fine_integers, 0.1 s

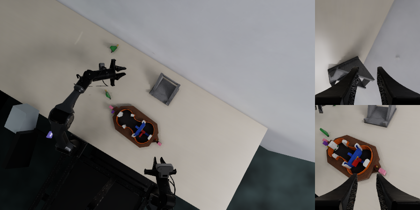R 225 -183 244, 49 48 -72, 42 -86 -29, 29. L 556 254 130, 64 -50 -59, 76 26 60, 30. Camera 399 -84 1314, 7 5 -100, 50 -86 -1
22469,-18307,24441,-25452,-4364,-8516,2918,55566,25412,13046,15011,16140,970,3030

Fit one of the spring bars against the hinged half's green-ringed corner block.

22468,-18322,24425,-25439,-4362,-8505,2958,57253,28691,12397,12578,17662,638,2910
